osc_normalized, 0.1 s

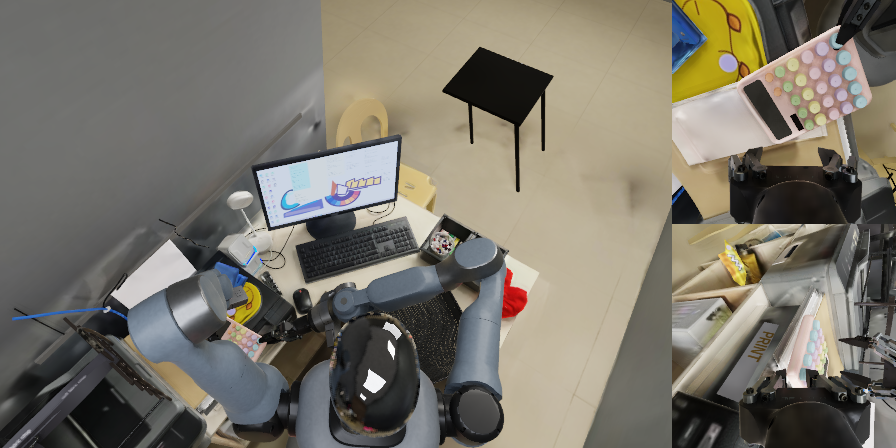R 209 284 208, -23 85 -46, -12 45 89, 25. L 174 432 246, -20 27 -94, -82 -58 0, 76. Camera -118 44 1400, 52 3 -85, 5 -100 -1

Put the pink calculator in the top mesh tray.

[0.000, -0.003, 0.002, 0.001, 0.002, -0.012, 1.00, 0.000, 0.000, 0.000, 0.000, 0.000, 0.000, -0.48]
